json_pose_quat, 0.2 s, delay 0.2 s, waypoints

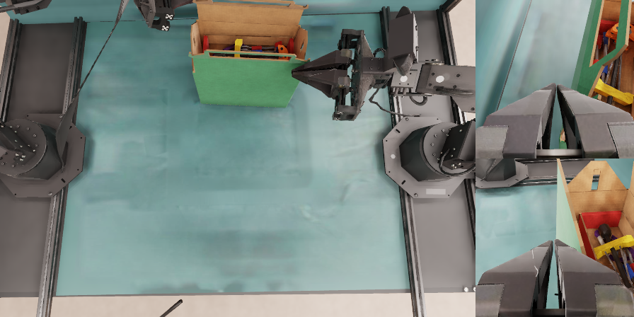R 108 -113 230, 13 98 -17, 99 -13 0, 0. L 270 79 229, 18 -88 -44, -98 -20 0, 0. Camera -137 12 681, 19 -2 -98, 0 -100 2
{"right": {"position": [0.108, -0.113, 0.230], "rotation": [0.422, -0.576, -0.505, -0.484], "gripper": 0.000}, "left": {"position": [0.270, 0.079, 0.229], "rotation": [0.332, 0.658, -0.538, 0.410], "gripper": 0.000}}

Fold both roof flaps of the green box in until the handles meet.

{"right": {"position": [0.164, -0.109, 0.232], "rotation": [0.420, -0.574, -0.512, -0.482]}, "left": {"position": [0.232, 0.077, 0.229], "rotation": [0.331, 0.655, -0.543, 0.408]}}
